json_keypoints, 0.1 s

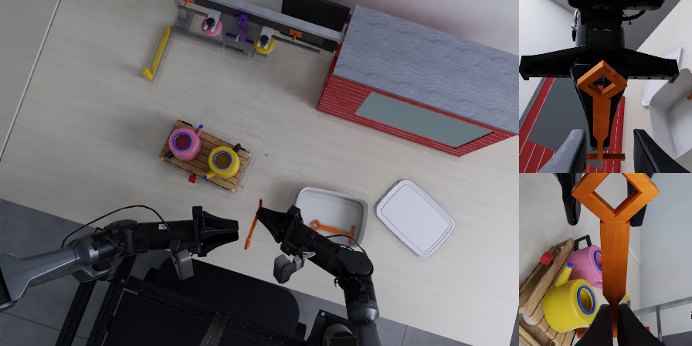R 214 -29 233, 21 94 -28, 49 15 86, 4. L 160 20 249, 40 -91 -8, -51 -15 -85, 30. Camera 180 -35 1232, 12 4 -99, 34 -94 0
{"right": {"points": [188.9, -141.7, 267.1, 208.3, -31.2, 222.7, 220.2, -27.6, 243.5]}, "left": {"points": [112.6, 129.4, 258.9, 147.5, 16.2, 227.7, 173.3, 23.5, 270.1]}}

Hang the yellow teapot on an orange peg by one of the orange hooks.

{"right": {"points": [189.1, -141.7, 267.1, 209.4, -31.0, 224.5, 219.2, -28.0, 241.7]}, "left": {"points": [122.7, 107.5, 260.9, 158.8, -5.8, 231.2, 183.9, 2.2, 274.2]}}
